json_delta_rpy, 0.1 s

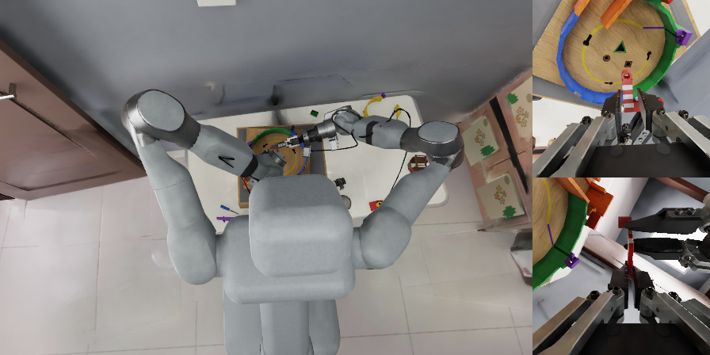R 417 5 265, -15 96 -25, -49 15 86, 8. L 382 -5 253, 50 -16 -85, 66 71 25, 20. Camera -43 50 1316, 31 -1 -95, -5 -100 0

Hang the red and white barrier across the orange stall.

{"right": {"position": {"x": 0.2, "y": -0.6, "z": -0.2}, "grip": 0.00}, "left": {"position": {"x": -2.9, "y": 1.7, "z": 4.7}, "grip": 0.26}}
